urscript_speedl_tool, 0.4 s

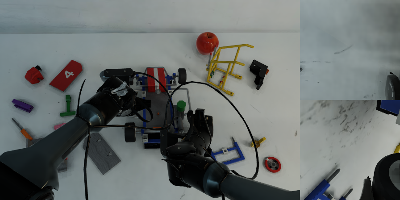R 151 610 289, 42 64 64, -1 -70 71, 58. L -71 622 361, -2 92 38, 100 0 5, 6. Camera 684, 0 85 53, 100 0 0

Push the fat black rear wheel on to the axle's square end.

speedl(in_tool([-0.045, 0.002, 0.014, 0.03, -0.15, 0.02]), a=5) # right
rq_move(213) # right
speedl(in_tool([0.001, -0.001, 0.000, 0.00, 0.00, 0.00]), a=5) # left
rq_move(255) # left
